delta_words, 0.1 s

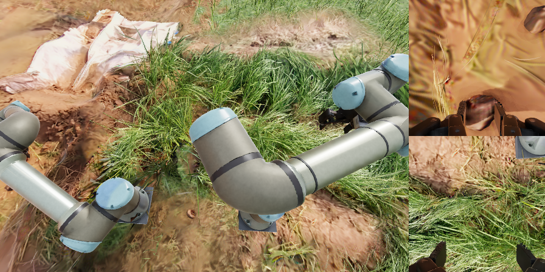R 499 664 394, 1 100 0, -99 1 14, 87. L -1044 1123 465, 13 96 -25, -86 -2 -51, 38. Camera 1142, 1 88 48, 100 -1 0

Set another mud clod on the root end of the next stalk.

R right 0 open 1 L left 1 up 3 away 1 tipaway 0 close 38
